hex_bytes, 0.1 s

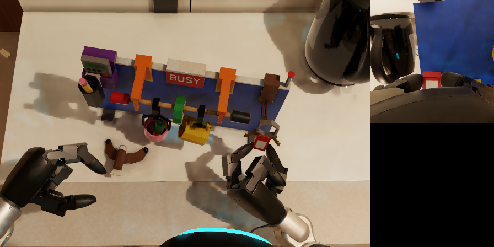R 147 759 289, 22 4 98, -97 -7 22, 22, tips -30 69 126, -26 99 122, -56 44 54. L -121 687 197, 89 46 -8, 28 -39 88, 33, tips 7 66 131, 5 107 135, 43 41 59. Camera 871, 2 92 40, 100 -2 0

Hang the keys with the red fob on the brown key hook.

80B82C80C7A87DC7C7EC1800800800800800800800800800800800800800800800B41800800800800800800800800800
